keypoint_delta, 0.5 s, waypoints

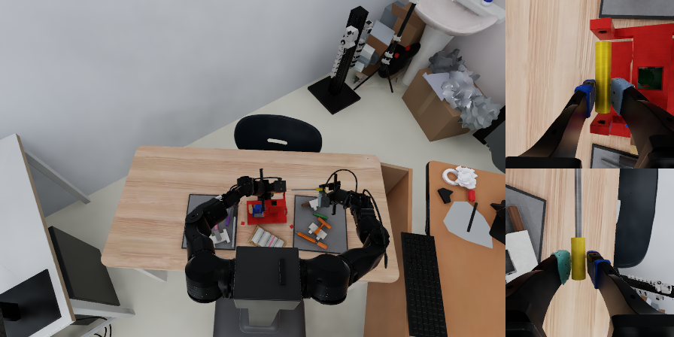R 258 1111 496, -53 61 59, -2 -70 71, 12. L 54 1114 489, 49 84 25, 5 26 -97, 14. Camera 1246, -2 88 47, 100 2 0

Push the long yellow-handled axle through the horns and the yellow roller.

R490501500499491507499509489 L500500500499496513501503487
